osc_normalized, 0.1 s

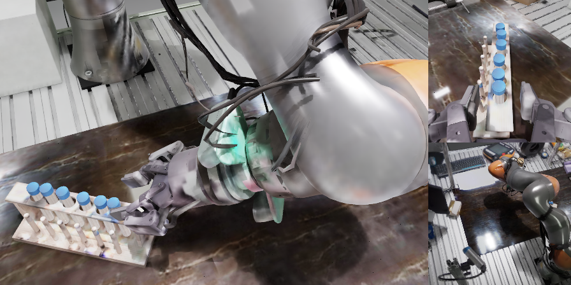R 529 -78 132, -47 -67 -57, -81 58 0, 47. Camera 866 -88 607, -60 27 -75, 41 91 0

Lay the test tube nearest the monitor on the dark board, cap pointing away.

[-0.015, -0.020, -0.023, -0.009, 0.004, -0.005, 0.03]
